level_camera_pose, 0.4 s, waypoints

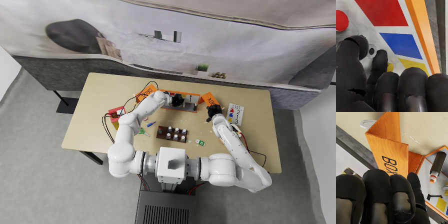R 326 1206 599, 0 100 7, -15 7 -99, 66, tips -66 -123 188, -48 -207 192, -25 -129 97, -21 -133 86, 2 -125 79. L 96 1301 784, -1 81 59, 100 -2 4, 13, tips -29 137 199, -11 154 190, -20 121 109, -9 124 99, 0 122 84. Camera 1372, 1 89 46, 100 -1 0
R581801400500600507485507401066t500500500i500500500m500500500r500500500l500500500 L524825446499581559600498504013t500500500i500500500m500500500r500500500l500500500

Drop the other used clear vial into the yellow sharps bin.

R581801400500600507485507401068t501500500i501501500 L524825444499581559600498504000
